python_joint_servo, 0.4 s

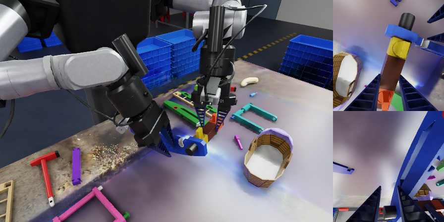R joints -62 -55 55 -115 -55 67 134, 431 -67 125, 34 28 -90, -50 86 8, 35. L joints -79 49 -60 -93 75 74 88, 462 60 155, 25 -26 -93, -86 -51 -9, 37. Camera 720 -321 550, -61 51 -60, 64 77 0
right.servo_j([-1.075, -0.957, 0.964, -2.005, -0.967, 1.172, 2.342])
right.gripper.move(0.035)
left.servo_j([-1.370, 0.852, -1.040, -1.621, 1.316, 1.298, 1.529])
left.gripper.move(0.037)

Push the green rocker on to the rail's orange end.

right.servo_j([-1.070, -0.955, 0.966, -2.003, -0.969, 1.161, 2.336])
right.gripper.move(0.000)
left.servo_j([-1.370, 0.851, -1.038, -1.625, 1.318, 1.291, 1.528])
left.gripper.move(0.000)
